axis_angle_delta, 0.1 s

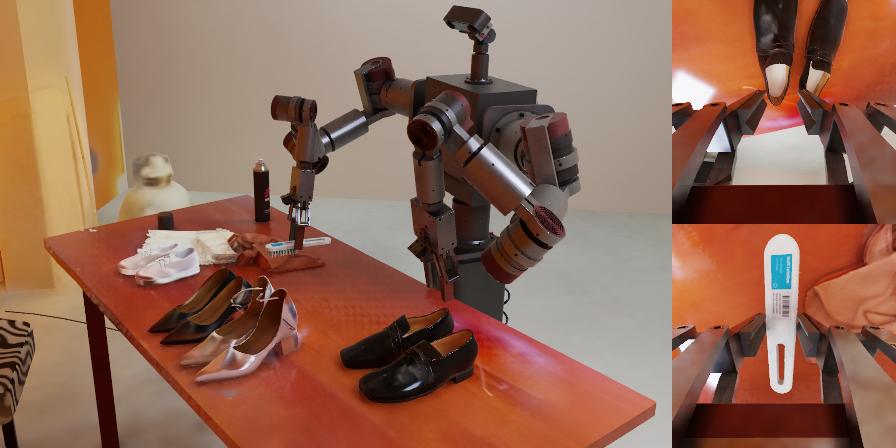R 390 -138 95, 17 14 -97, -1 -99 -15, 36. L 288 477 214, -24 -21 -95, 16 -97 18, 38. Camera 942 1676 840, -32 -88 -34, -94 34 0

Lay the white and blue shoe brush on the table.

right position: 0.0 0.0 -0.5; rotation: -0.27 0.96 0.09 0.1; gripper: 0.0
left position: 0.0 0.0 0.0; gripper: 3.9
